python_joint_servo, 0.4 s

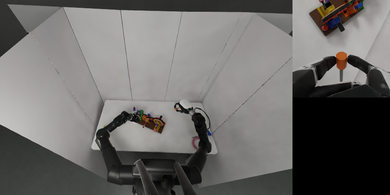R joints -37 -42 2 -15 -25 9 55, 506 -218 308, 23 38 -90, 80 46 39, 17, tips -7 131 175, -5 170 176, -9 119 109, -35 125 113, -59 129 105. L joints -55 40 -59 8 -164 -9 68, 580 134 145, 86 -51 -4, -2 5 -100, 19, tips 7 130 179, 7 172 178, 12 121 112, 39 124 115, 64 129 106. Camera -107 55 1200, 64 -1 -77, 1 -100 1
right.servo_j([-0.640, -0.739, 0.038, -0.262, -0.438, 0.159, 0.962])
right.gripper.move(0.017)
right.move_thumb(-0.007, 0.131, 0.175)
right.move_index(-0.005, 0.170, 0.176)
right.move_middle(-0.009, 0.119, 0.109)
right.move_ring(-0.035, 0.125, 0.113)
right.move_little(-0.059, 0.129, 0.105)
left.servo_j([-0.960, 0.695, -1.030, 0.146, -2.866, -0.163, 1.180])
left.gripper.move(0.019)
left.move_thumb(0.007, 0.130, 0.179)
left.move_index(0.007, 0.172, 0.178)
left.move_middle(0.012, 0.121, 0.112)
left.move_ring(0.039, 0.124, 0.115)
left.move_little(0.064, 0.129, 0.106)

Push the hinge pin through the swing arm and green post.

right.servo_j([-0.841, -0.500, 0.117, -0.122, -0.432, 0.471, 1.038])
right.gripper.move(0.000)
right.move_thumb(-0.007, 0.130, 0.175)
right.move_middle(-0.009, 0.119, 0.108)
left.servo_j([-0.965, 0.698, -1.029, 0.152, -2.871, -0.159, 1.186])
left.gripper.move(0.000)
left.move_index(0.007, 0.171, 0.178)
